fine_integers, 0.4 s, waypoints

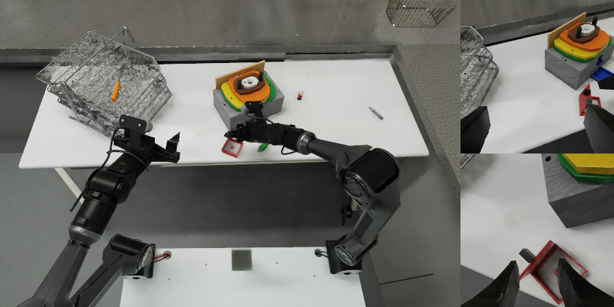R 372 -2 119, 52 50 -70, 32 -87 -38, 32. L 252 207 293, 84 -27 -46, -32 -95 -2, 83. Camera -141 47 895, 49 -2 -87, -3 -100 1
37187,-196,11915,-25088,-2531,-8392,3201,25153,20672,29336,25342,-4283,15392,8345

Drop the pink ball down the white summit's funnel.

36903,116,10123,-25229,-9024,-7766,3170,25148,20671,29330,25342,-4280,15393,8356
